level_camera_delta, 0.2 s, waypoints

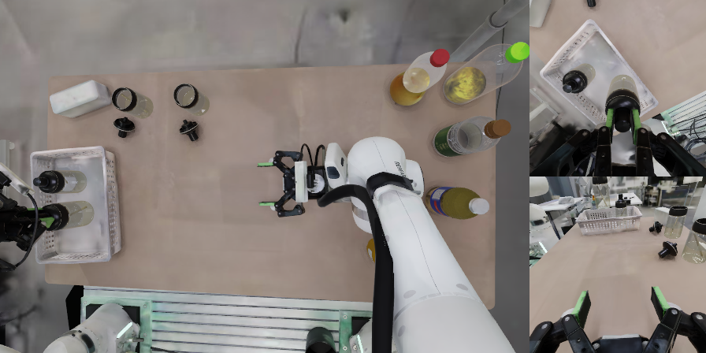R -117 774 -9, -97 24 -3, -4 0 100, 82. L -550 614 -76, 0 100 0, 80 0 -60, 22. Camera 852, -14 99 1, 99 14 0

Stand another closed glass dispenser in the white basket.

R501500500500500500500 L452500493500491500478
